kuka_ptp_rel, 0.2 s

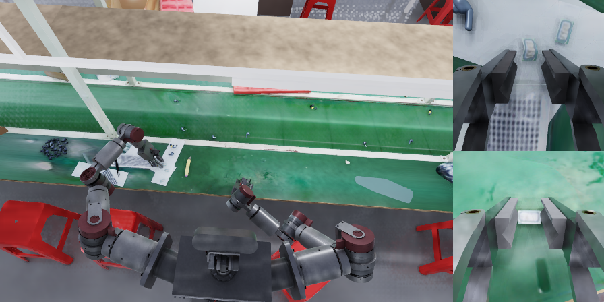R joints 142 -115 -120 -56 -28 91 66, 448 -85 20, 66 -18 -73, -27 -96 0, 23. L joints 23 53 -29 -50 -86 78 63, 519 400 22, 3 -29 -96, -100 -8 0, 26. Camera -141 -7 1375, 49 3 -87, 7 -100 1

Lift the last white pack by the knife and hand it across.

R: PTP_REL {A1 1.79, A2 0.59, A3 -2.55, A4 0.66, A5 3.08, A6 1.56, A7 1.87}
R: GRIP(41.5)
L: GRIP(26.1)
